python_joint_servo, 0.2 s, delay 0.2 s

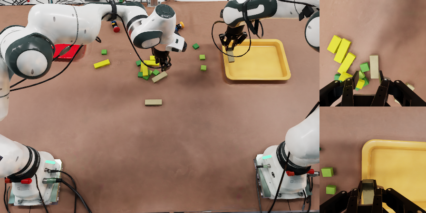R joints 6 26 8 -110 -3 128 14, 562 -382 82, -15 -4 -99, 5 -100 3, 29. L joints -29 46 -31 -83 31 121 -8, 458 -21 91, 3 4 -100, -86 -50 -5, 50. Camera -179 -14 1016, 41 0 -91, -2 -100 -1
right.servo_j([0.101, 0.448, 0.144, -1.926, -0.056, 2.230, 0.244])
right.gripper.move(0.029)
left.servo_j([-0.499, 0.798, -0.541, -1.451, 0.542, 2.104, -0.144])
left.gripper.move(0.050)

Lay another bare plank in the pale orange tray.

right.servo_j([-0.005, 0.426, 0.121, -1.939, -0.004, 2.193, 0.112])
right.gripper.move(0.000)
left.servo_j([-0.532, 0.871, -0.533, -1.352, 0.527, 2.095, -0.169])
